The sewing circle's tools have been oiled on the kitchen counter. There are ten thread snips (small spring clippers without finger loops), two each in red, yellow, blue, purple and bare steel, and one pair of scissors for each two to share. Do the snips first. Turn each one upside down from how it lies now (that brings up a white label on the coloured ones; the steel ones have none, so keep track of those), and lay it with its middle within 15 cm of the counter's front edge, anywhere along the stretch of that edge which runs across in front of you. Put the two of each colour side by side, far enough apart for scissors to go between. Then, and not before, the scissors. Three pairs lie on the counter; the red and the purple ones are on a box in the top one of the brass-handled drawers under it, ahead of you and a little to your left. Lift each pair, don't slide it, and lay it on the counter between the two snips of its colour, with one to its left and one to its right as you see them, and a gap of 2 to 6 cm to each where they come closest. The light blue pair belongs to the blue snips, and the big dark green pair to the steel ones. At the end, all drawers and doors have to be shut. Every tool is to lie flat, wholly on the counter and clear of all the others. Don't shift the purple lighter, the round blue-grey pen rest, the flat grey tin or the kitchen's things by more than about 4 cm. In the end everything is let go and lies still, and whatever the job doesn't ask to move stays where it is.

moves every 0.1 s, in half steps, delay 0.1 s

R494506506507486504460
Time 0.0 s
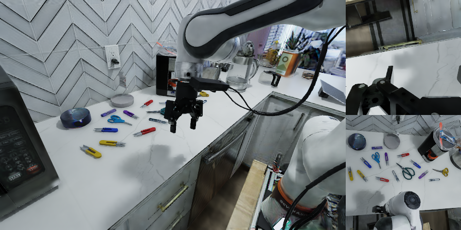C533 R512589362499593464423477441087e614492327

R489512512514470508460
R477516526521458511460
R467520537525452513469
R456520549526450516479
R449520557525448518489
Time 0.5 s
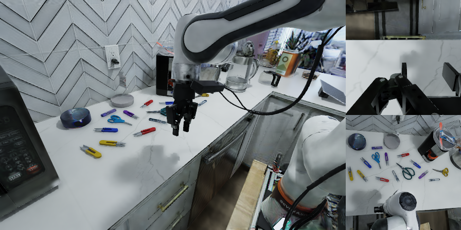C533 R509592365500596473439479424044e612492328

R443518565524448519500
R439516567524448519500
R438516569523448521500
R438516569520448522500
R440516570519448524500
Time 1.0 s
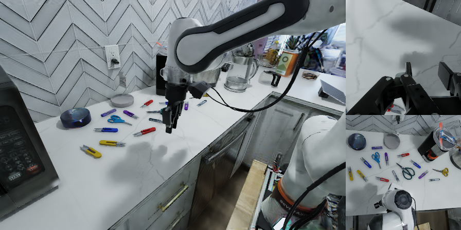C533 R499596376492599486472485405043e607492332

R439516572516448525500
R441516573515448526500
R439516572513448527500
R436516568509450530500
R433516566508450532500
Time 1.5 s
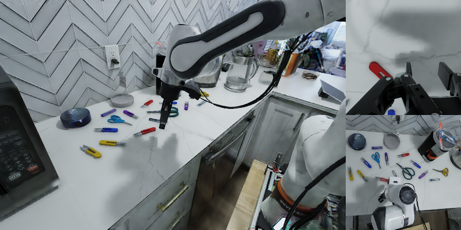C533 R491599386481598490502490400043e601492336

R432518568505450532500
R436518565505452530500
R447512553504464522500
R449510548505470521500
R453506541503472520500
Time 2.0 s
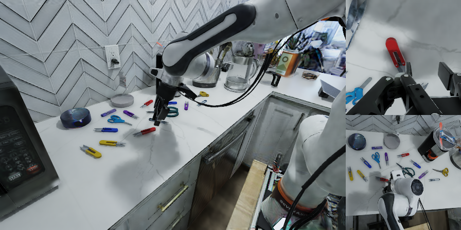C533 R484603396470594485529494404043e593493342

R455504537501474519500
R461504536502478517500
R468502530501482514500
R473504524500482513500
R476504519497480514500
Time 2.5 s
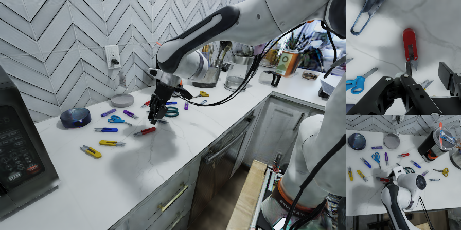C533 R479605400463591481542498409043e587495346

R479504518496478516500
R481504519496476516500
R483502518497480514500
R485498515497486510500
R487494511497490505500
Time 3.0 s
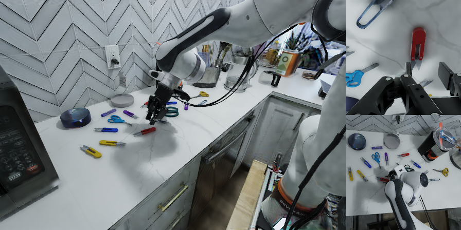C533 R477607402459588476551500414043e584496347

R489490508497494505500
R489490508497496505500
R492490507498496504500
R494492508
R495496504
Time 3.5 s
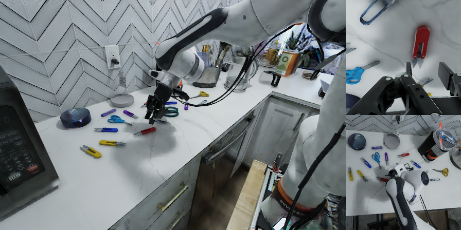C533 R476606403459587474553500415043e583496348

R496498503
hold
hold
hold
hold
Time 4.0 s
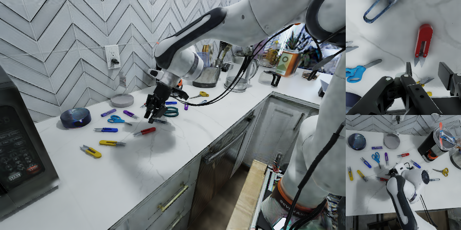C533 R476606403459587474554500416043e582497349

hold
R505520498491500513500
R508536498484500526500
R512540502485500524500
R520548504486502522500
R516542500486500522500
R514536494487500520500
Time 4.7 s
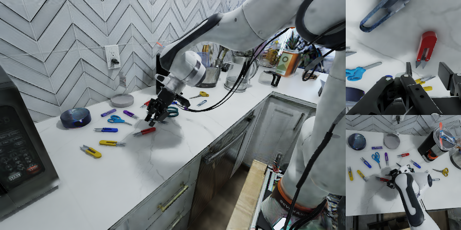C533 R476611403445577466553500415043e580498352

R514532494490500519500
R512522495493500512500
R512518495494500511500
R511518492493500510500
R511520492492500511500
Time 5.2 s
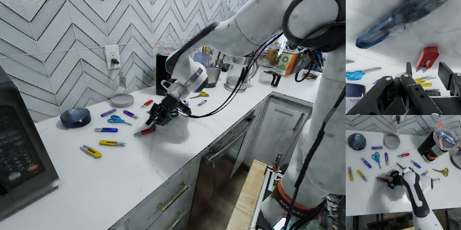C533 R476615404438568462553501415043e578500355

R513520493494500508500
R514518494
R513514493
R511510492
R511508492
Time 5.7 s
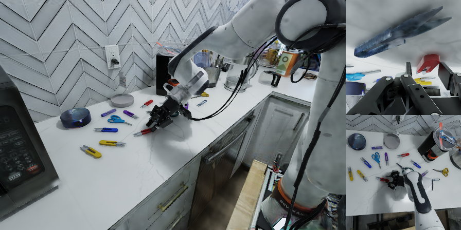C533 R476617404435565460553501415043e576501357

R511508492
R511508492
R511510492
R511510492
R507506495498500499460
R505504498500500500460
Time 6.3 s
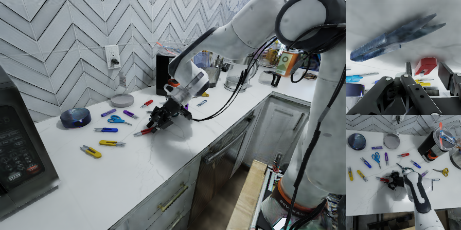C533 R477618403435565460553501415035e576501357

R505504498500500500460
R505504496501500498470
R506506494499500497479
R506506494499500497479
R506506494499500497479
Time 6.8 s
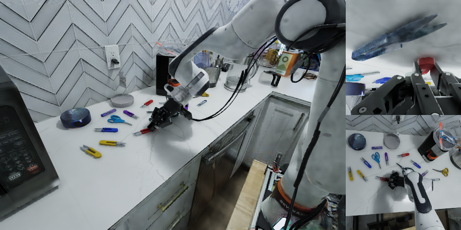C533 R477618403435564460553501415021e577501357

R506506494
R506506494
R506506494
R505506496
R505506496
R504506497
R504506497
R504506497
R504506497
R504506497
R501506498
R501506498
R501506498
R501506498
R501506498
R501506498
R501506498
R502478496502498496490
R502452496502496496490
R501440489509484487490
R496428486515472481490
R487422482518466478490
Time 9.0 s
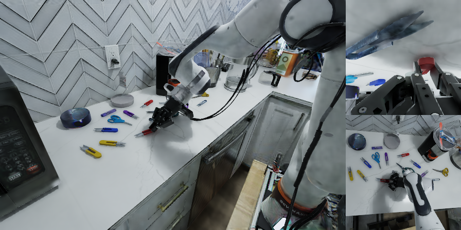C533 R481615400445571457561499421021e579499355

R479420480521462477490
R476424473525462479490
R474430468526462480490
R474432459528462481490
R473430454528462481490
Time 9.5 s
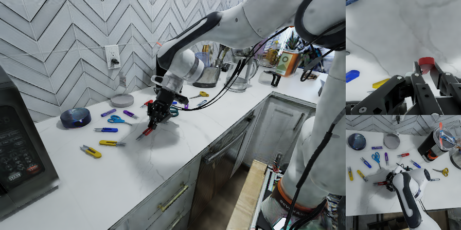C533 R480608391469585457581499441021e581497350

R475440471520474488490
R479450489512488495490
R485460508507496499490
R489468517
R487468516
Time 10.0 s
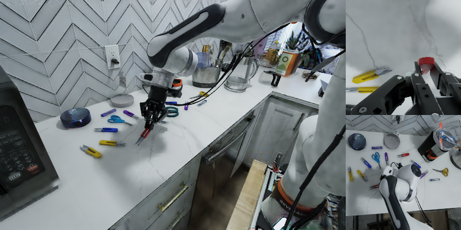C533 R479605387477589461586499449021e581497348

R485466515
R487470511
R491478509
R496488503
hold
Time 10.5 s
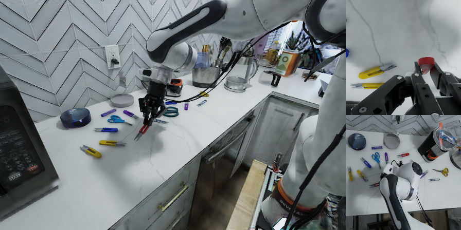C533 R477600389476589462586501448021e582497348

hold
R501504498
R501504498
R501504498
R501504498
R501504498
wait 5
R494488481509488496490
R490476459519476490490
R485462440527466487490
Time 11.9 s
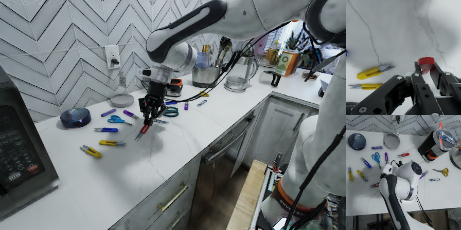C533 R478601387480591464588500452021e582496347

R478450427532460487490
R478446427532458490490
R480450431532458490490
R482456436532460492490
R480462440533460493490
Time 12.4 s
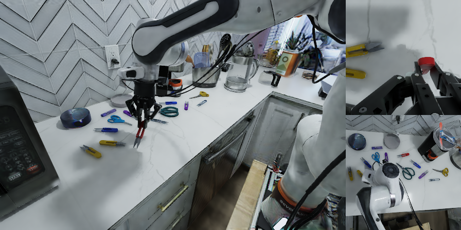C533 R474594373496599484598500481021e584495342

R478470439534460496490
R477476438533458497490
R477482438534458500490
R473486440535458503490
R470490441535458507490
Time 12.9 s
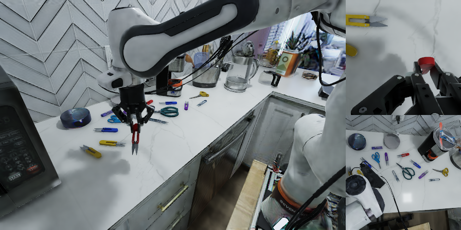C533 R471591362501600504600499506021e585495338

R467494439534458509490
R469498440533458511490
R469500438534458513490
R469500440532458517490
R469500438531458519490
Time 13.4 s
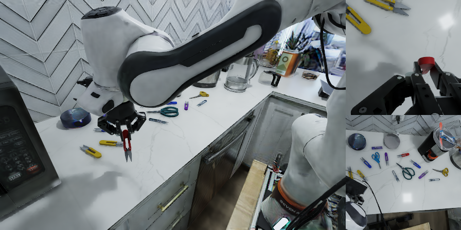C533 R465590350491596528593498536021e585494334

R471498439530458521490
R470498441529458522490
R470498441526456523490
R470500441526456523490
R468500442525456525490
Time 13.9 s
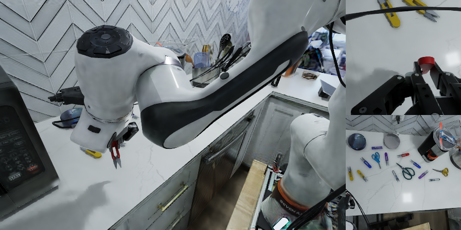C533 R459590341473587541581498558021e587494332

R468502442523456526490
R466504441520456526490
R465506443519456528490
R462508443518458530490
R459514444516458529490
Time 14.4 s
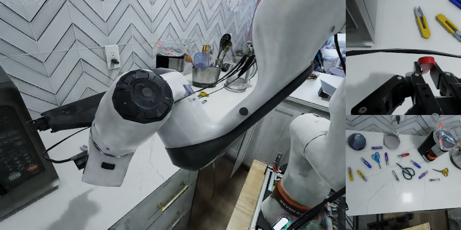C533 R451590332446572544562498578021e587494331

R456520451512456529490
R452528458510456528490
R454534475507456529490
R458538489506458528490
R468544496502460526490
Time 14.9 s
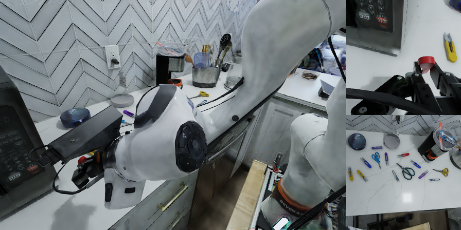C533 R443593327422552534538497593021e584495332

R476548498500462525490
R498556492497474514490
R516562486494486506490
R539556482495496497490
R553546481496498495490
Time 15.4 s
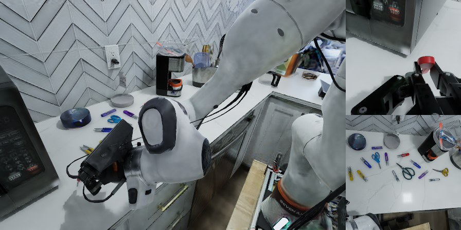C533 R444602327412544521522499597021e580496333

R562538477495500493490
R576546473492500485490
R574552467488508471490
R569558464484516458490
R557556462483520448490
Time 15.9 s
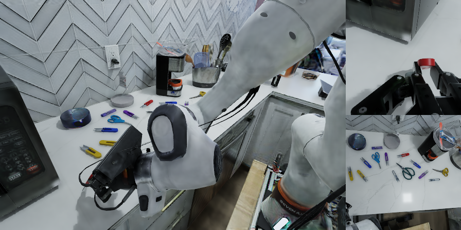C533 R450604325417550523526500596021e582495332

R546552461482522445490
R535546464479522446490
R529540468479520450490
R524536472481514458490
R520536472481514460490
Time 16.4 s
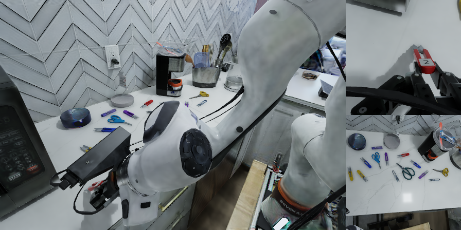C533 R455608321438574528542501591021e583495332

R516538470480518457490
R513540466477522454490
R508542464474522452490
R500544462471522453490
R496546461469522452490
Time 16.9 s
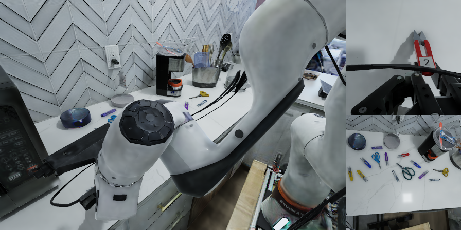C533 R458609317462589524556501583021e580496331

R490546463471520457490
R487544466472516463490
R484540471474512468490
R485540474477510474490
R485538476480508478490
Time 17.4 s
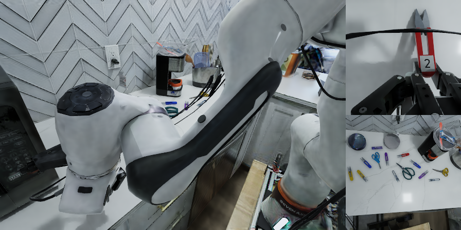C533 R457614313484598514567500574021e572499332

R489534478483504482490
R492528482485500485490
R492522485490498490490
R494518486490498493514
R496516486492498494514
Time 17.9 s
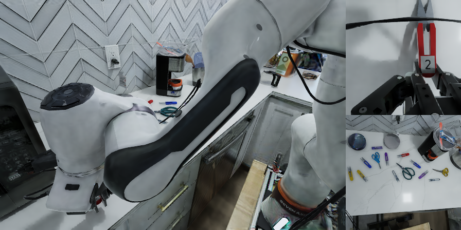C533 R456616313489599510569500572021e568501333

R498514487492498494514
R495510488496496495507
R493502492
R496496495
R499494497
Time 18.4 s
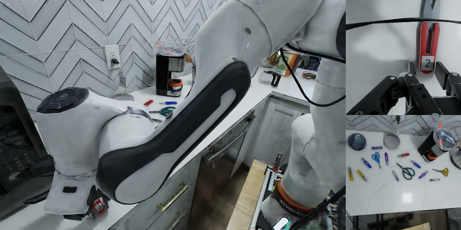C533 R456619311492599507568500573035e566502333

R501494498
R503496499
R504498502
R504498502
R504498502
R504498502
R504498502
R504498502
R504498502
R503480504
R503462504
R504450502500518500500
R504444497498534499500
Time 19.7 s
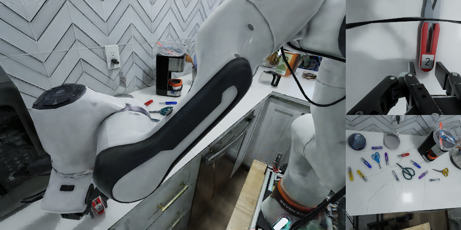C533 R456614311492599508570500571035e567501333

R503452495496548498514
R504462493496554498514
R504470493496558498510
R506476494496560498500
R507476495496562500500
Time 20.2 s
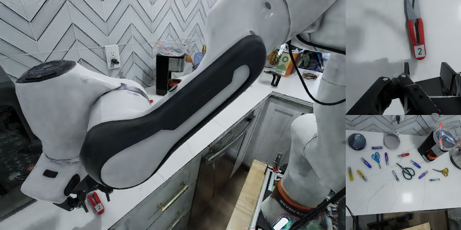C533 R458607309496600508589500546048e570500332

R508476498496562500500
R512476499497562501500
R514476503497562501500
R516478508496562500500
R517480516496562500500
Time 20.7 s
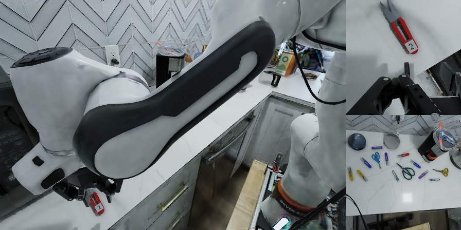C533 R460603309499600506599500515048e572499332

R511484526496562500500
R505488532496562500500
R498490538495562502500
R494492540495562502500
R489490542495562502500
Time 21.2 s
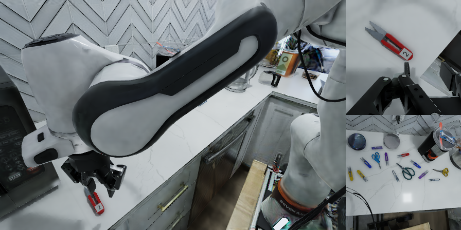C533 R460600315501600503597500476048e574498332

R487490541495562502500
R483488541494562503500
R478488541495562504500
R474488540494562506500
R471488541494562506500
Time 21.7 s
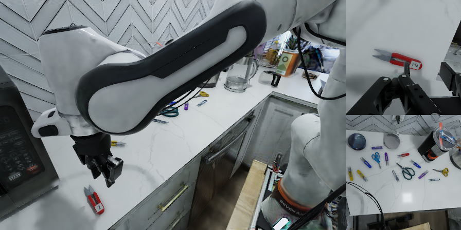C533 R459598321500600500584500446048e574498334

R468490542494562508500
R466492543494562508500
R463494544494562511500
R461494543495562513500
R459496544495562513500
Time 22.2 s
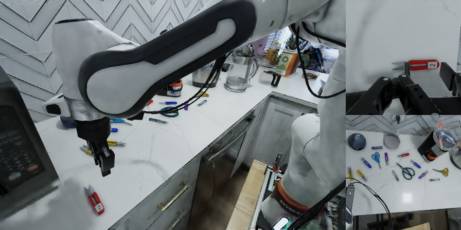C533 R455595329497600497560500420048e574498335

R460496545495562513500
R459498546495562513500
R460500549496562516500
R460504549496562516500
R459508551498562517500
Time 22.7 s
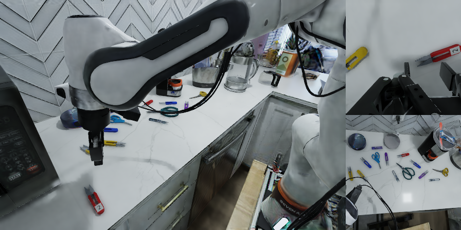C533 R449593338488599497525500403048e574498336

R461514552498560517500
R460516553500560518500
R460520558501560519500
R458522561506558519500
R456526565508558520500
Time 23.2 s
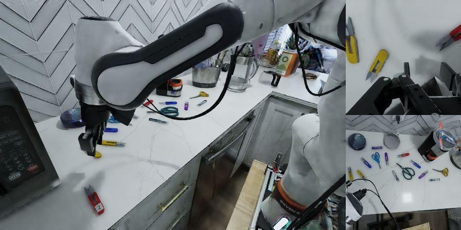C533 R444593345479598501493499400048e574498337

R453528563508558520500
R451532562508556523500
R449534561510554524500
R460530545508538518500
R462530537508534518500
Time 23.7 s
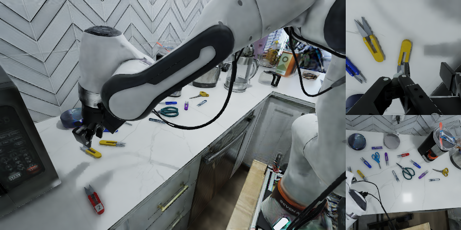C533 R437597357471595514461501408048e571500338

R464528533508532518500
R465528531508530518500
R471526525508524515500
R474528520507520513500
R478528516507518513500
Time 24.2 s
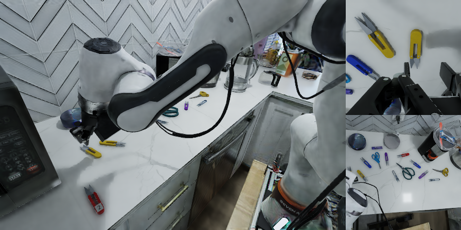C533 R434599362467592523446502416048e568501338

R477528513509518514500
R478530511509516514500
R481532510509516514500
R482530508507514513500
R486526506503510511500
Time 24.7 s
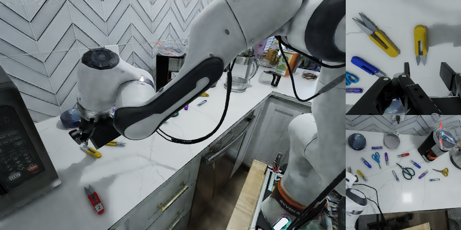C533 R432602364465589531437503422048e566502338

R487520502502506510500
R488516501501502507500
R488514501502500505500
R489514499
R489514499
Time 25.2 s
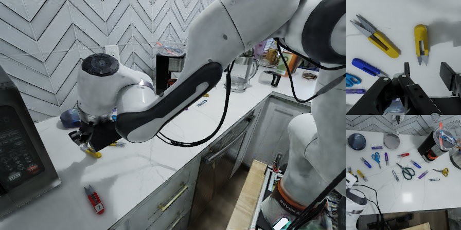C533 R432603364464588532436502423048e565503338

R491512500
R496510500
R497504501
hold
hold
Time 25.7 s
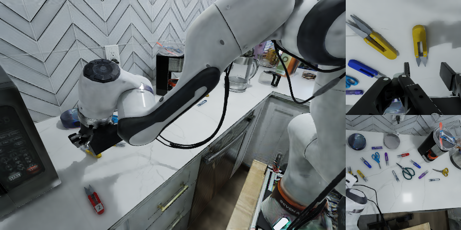C533 R431605364463587532436501423048e564503338

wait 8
R502518501511500513500
R503536499519500524500
R507542495516500522500
R512554490512500520500
R507548495513502518500
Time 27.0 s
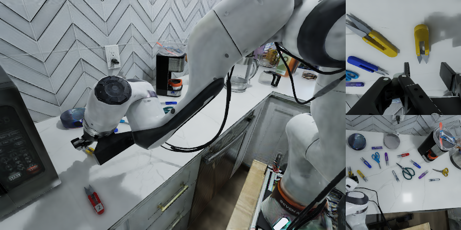C533 R431609365452578542436502423048e563504336

R502542496513502518500
R500540496511502517500
R497530496505500512500
R496526498506500510500
R497524501506500510500
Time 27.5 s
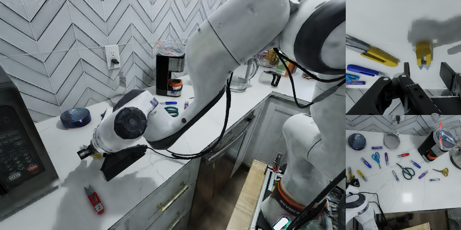C533 R432613364446570547435501424048e561505334

R497526501508500511500
R497524501507500508500
R496522503504502505500
R496516503
R495512504
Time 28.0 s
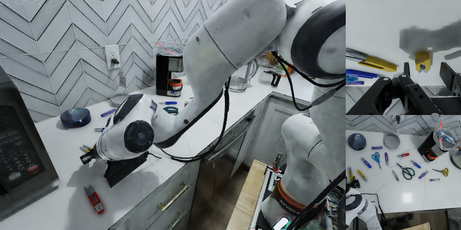C533 R432616363442566548436500423048e560506332

R494508506
R496508507
R496510507
R496510507
R494510506
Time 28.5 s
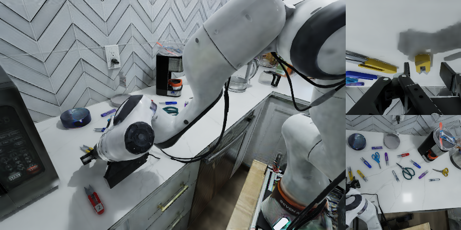C533 R432617364442566548436499423048e560506332

R494508506504502500460
R493506505504502500460
R493504505504502500460
R493502505504502502466
R494502503502502501476
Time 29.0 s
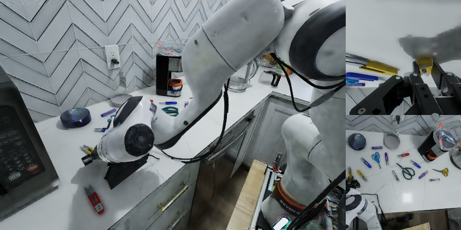C533 R432617364442565549435500424021e559506332

R494504503502500501479
R496504503500500500479
R497504501500500500479
hold
hold
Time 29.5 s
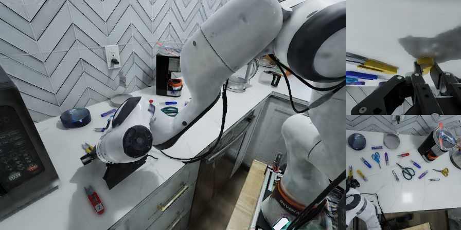C533 R431617364442565550435500424021e559506332

hold
R503504499
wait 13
R503478499
R503454499
R512436502488500484490
R520422504482500474490
R522420505481498476490
R540414506474494472490
